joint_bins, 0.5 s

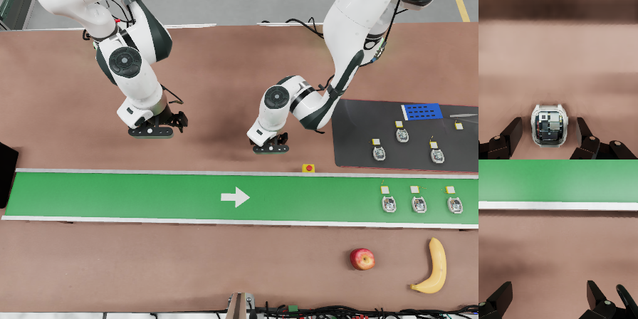R joints 27 4 5 -125 0 130 33, 453 -226 202, 0 0 -100, 1 -100 0, 89. L joints -33 33 -11 -116 12 148 -52, 433 114 11, 0 0 -100, 1 -100 0, 67. Camera 859 22 1055, -33 -1 -94, 0 100 -2

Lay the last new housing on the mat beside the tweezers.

128 128 128 128 128 128 128 255 129 129 128 129 126 128 130 75
